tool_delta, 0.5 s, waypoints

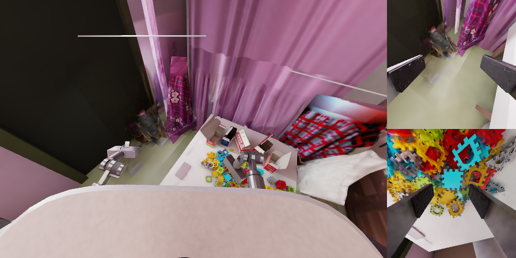R 272 944 335, -2 100 3, 45 4 -89, 60. L -416 826 504, 2 66 75, 100 0 -2, 94. Base. Camera 1037, 1 78 63, 100 -2 0

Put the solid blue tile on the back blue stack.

R501504552501499500499 B500500500
